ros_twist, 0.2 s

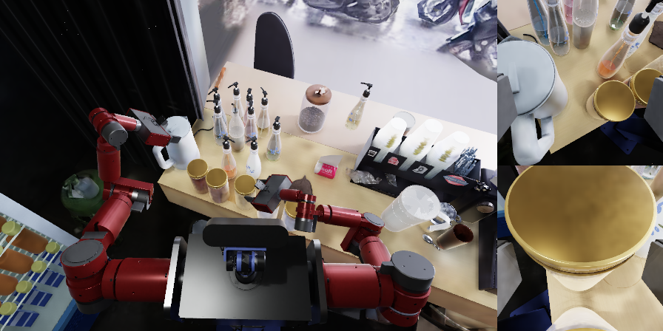R 388 -18 162, 40 63 -67, 85 -53 1, 78. L 526 301 355, 40 -50 -77, -74 -67 5, 78. Camera -128 -8 1232, 51 1 -86, 3 -100 0

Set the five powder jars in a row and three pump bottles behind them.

right_twist: {linear: {x: -0.018, y: -0.023, z: 0.005}, angular: {x: 0.00, y: 0.00, z: 0.00}}
right_gripper: {position: 0.078}
left_twist: {linear: {x: 0.000, y: 0.000, z: 0.000}, angular: {x: 0.00, y: 0.00, z: 0.00}}
left_gripper: {position: 0.078}
